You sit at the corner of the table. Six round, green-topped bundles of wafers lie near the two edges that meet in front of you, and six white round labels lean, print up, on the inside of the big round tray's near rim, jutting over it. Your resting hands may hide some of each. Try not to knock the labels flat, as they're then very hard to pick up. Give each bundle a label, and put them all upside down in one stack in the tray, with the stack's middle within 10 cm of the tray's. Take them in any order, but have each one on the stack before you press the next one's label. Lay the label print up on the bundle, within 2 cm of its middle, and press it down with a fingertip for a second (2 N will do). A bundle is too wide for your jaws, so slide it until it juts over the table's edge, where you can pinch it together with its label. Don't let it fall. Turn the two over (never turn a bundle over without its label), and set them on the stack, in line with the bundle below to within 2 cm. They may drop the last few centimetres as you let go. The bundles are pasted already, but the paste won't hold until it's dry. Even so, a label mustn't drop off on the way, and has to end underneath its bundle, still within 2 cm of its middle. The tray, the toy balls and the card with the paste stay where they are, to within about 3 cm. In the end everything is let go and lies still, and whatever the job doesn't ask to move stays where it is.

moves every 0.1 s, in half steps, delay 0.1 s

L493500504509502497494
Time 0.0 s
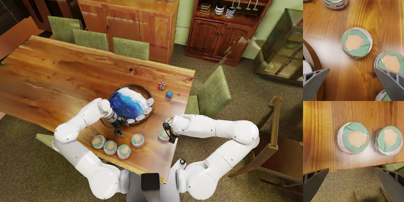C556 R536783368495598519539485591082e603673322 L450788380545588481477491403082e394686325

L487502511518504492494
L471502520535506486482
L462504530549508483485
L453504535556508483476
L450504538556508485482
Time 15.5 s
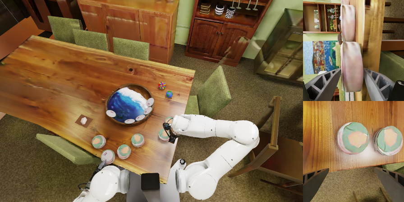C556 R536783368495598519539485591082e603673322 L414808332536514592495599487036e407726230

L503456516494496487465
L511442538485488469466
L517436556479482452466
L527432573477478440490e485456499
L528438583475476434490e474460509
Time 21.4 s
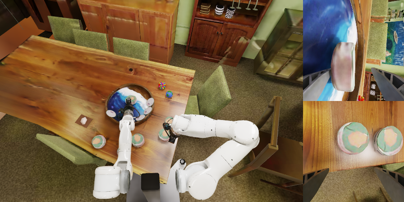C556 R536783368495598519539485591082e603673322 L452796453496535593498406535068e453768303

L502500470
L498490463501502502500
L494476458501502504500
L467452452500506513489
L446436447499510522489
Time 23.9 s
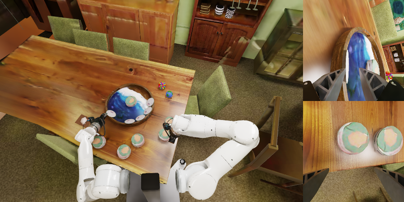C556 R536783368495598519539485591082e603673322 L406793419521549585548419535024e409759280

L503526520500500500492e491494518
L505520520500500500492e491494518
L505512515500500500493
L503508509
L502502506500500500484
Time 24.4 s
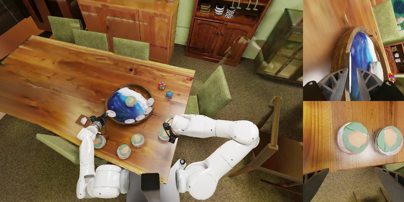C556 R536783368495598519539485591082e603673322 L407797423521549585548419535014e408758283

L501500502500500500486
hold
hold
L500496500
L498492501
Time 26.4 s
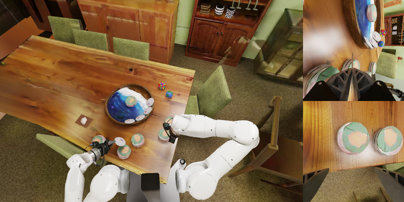C556 R536783368495598519539485591082e603673322 L435785353553557564539418541000e409731232

L523528456494504496500
L513514481e494476494
L502504495e487476498
hold
hold
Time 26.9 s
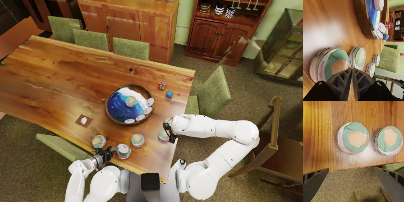C556 R536783368495598519539485591082e603673322 L438789348555557561538418542000e410725228

hold
L499506498
L501512497
L501518497e477474506
L501522497e469466508
L502522493
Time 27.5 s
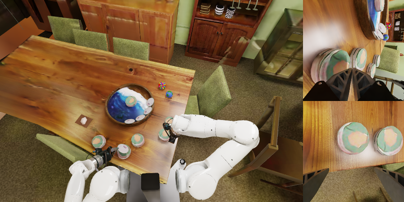C556 R536783368495598519539485591082e603673322 L438792347555557562539418542000e407723229

L501512497
L500504500500498500515e487484505
L501500502500500500515e487484505
L504500499499502498510
hold
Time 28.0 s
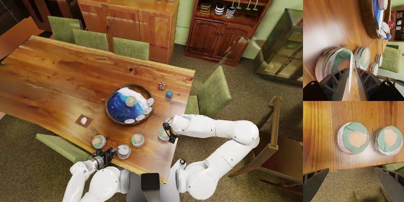C556 R536783368495598519539485591082e603673322 L438794347555557561538418542014e404720230

hold
hold
L497496497
L493494492
L485488486e490464495
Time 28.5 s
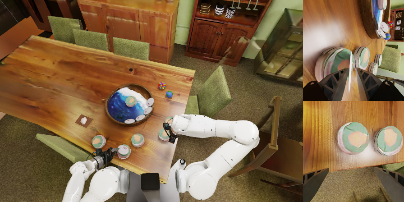C556 R536783368495598519539485591082e603673322 L438793346555557561538418542014e404719229

L482482483e488452496
L487486486499504504500
L492490490498506505500
L511506501494516508495e455472536
L525522511492526513495e430472566
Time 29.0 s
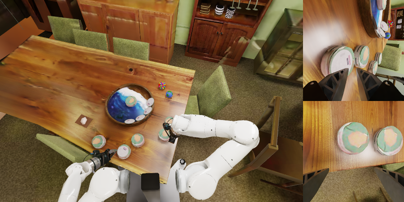C556 R536783368495598519539485591082e603673322 L436791344556560557543420542012e400712233

L536538517488534515495
L538550519487536517500
L530546515489530512493
L522540509492524507495e457486591
L508530506496512506500e474486560
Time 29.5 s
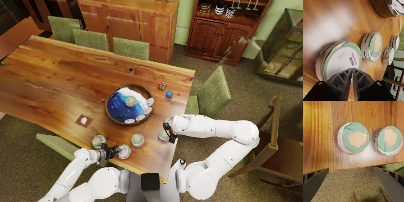C556 R536783368495598519539485591082e603673322 L444801348561571535562429534000e385709253

L502518499
L499514496
L497512499
L497510499
L495510498
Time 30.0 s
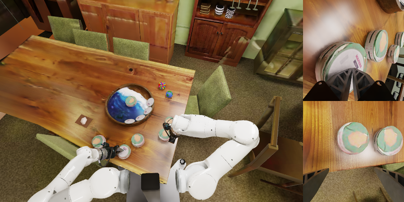C556 R536783368495598519539485591082e603673322 L445804348562571534562430534000e382708259

L494510496
L494508496
L494508496
L494510496
L494510496
L494508496
L494508496
L494510496
L494510496
L494508496
L494508496
L494510496
L494510496
L495502498499502503500
L495496498501504504500
L500486500510518516514
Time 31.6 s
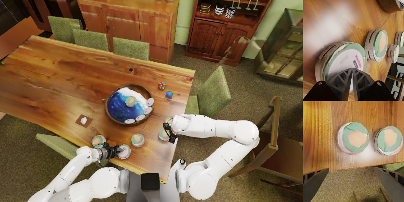C556 R536783368495598519539485591082e603673322 L444803348562571533564430532000e382708259

L505478502517528524507
L514476510526544531505
L515482512531554540500
L523480518533562540508
L527482516530564538507e481478563
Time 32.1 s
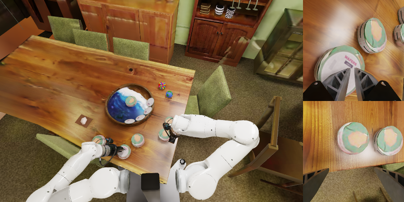C556 R536783368495598519539485591082e603673322 L447799349550582527587452486010e381706265

L530482519526566540511e482474582
L534484518522568539508
L537492521519568538513
L537500523515568539510
L534518520511558532509
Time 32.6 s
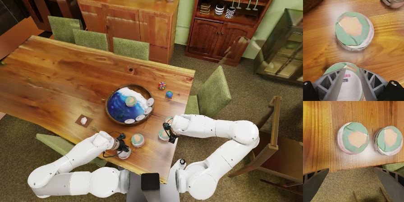C556 R536783368495598519539485591082e603673322 L455798354532593518570490430029e379701288

L529536517507548525505
L513550506501528515500
L504552501498512507500
L489538493
L484522491e500490500
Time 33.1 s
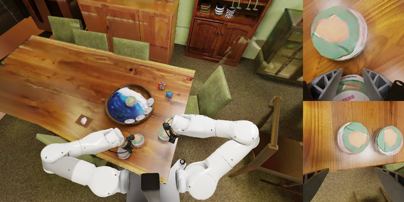C556 R536783368495598519539485591082e603673322 L458808356524596514553500415033e382698306

L473510484e492490475
L463502477
L456498471
L451498468
L450498466
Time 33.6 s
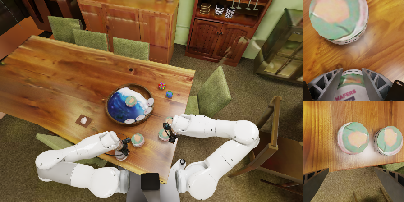C556 R536783368495598519539485591082e603673322 L449808351524596515552500415033e379699295

L448500465
L450500466
L451498468
L454498471
L461500478
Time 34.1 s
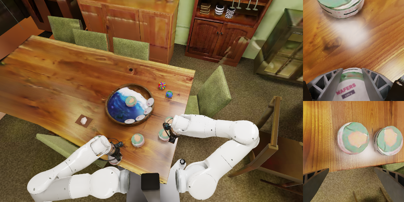C556 R536783368495598519539485591082e603673322 L437807343524596514552499415034e378705275

L475500488
L482500491
L492500496
L499498503
L506486506
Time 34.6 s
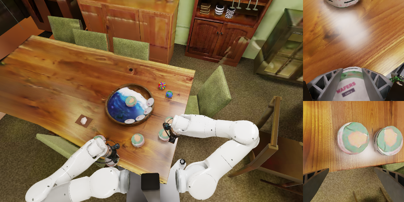C556 R536783368495598519539485591082e603673322 L434806341524596514553499415034e379706268

L511474509
L511470509
L507474508
L504484505
L501494504
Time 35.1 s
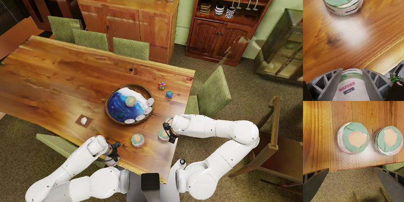C556 R536783368495598519539485591082e603673322 L436801342523596514553499415034e379706268

hold
hold
L495498498505490496506
L491498492508480491506
L483496482511462482509
L478494478514448474506
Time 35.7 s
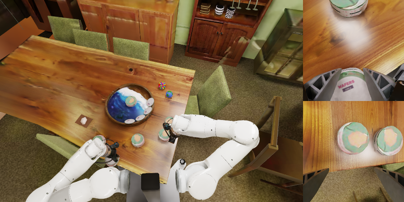C556 R536783368495598519539485591082e603673322 L434800341528593523565499424042e386708255

L473490471516438467510
L472486467516436461508
L469486464513438458510e619490385
L468486462512440454507e613488415
L468490462510444450509
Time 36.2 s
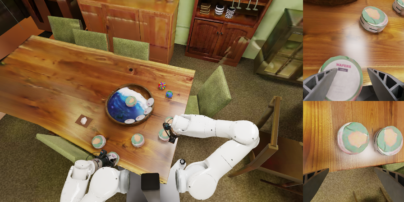C556 R536783368495598519539485591082e603673322 L428796333539575554592476467057e411712223

L470494462509448446507
L473500465510452442507
L474504469508454438505
L476514468507458434500
L477522470509464434500
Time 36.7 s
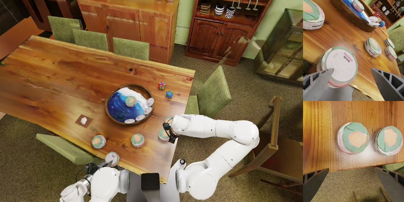C556 R536783368495598519539485591082e603673322 L422794325544545578571430500067e426718217

L478536474508470432500
L479546475508472430500
L482556479506478430500
L485562480505484433500e457576561
L487550487503492453500e460558556
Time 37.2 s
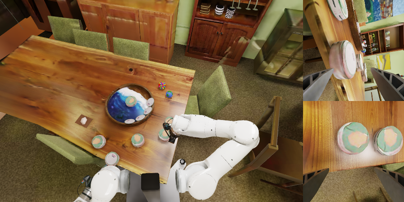C556 R536783368495598519539485591082e603673322 L417804320542508590514401502067e424733224

L494542489500496470500
L496520495501498485500
L499508498
hold
hold
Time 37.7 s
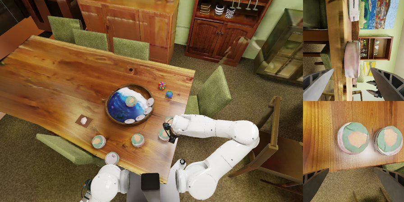C556 R536783368495598519539485591082e603673322 L417809319541502591501400502067e420741231

hold
L504500507
L507500514
L514500529500500500495
L519500538500500500495
L517498537502500499489
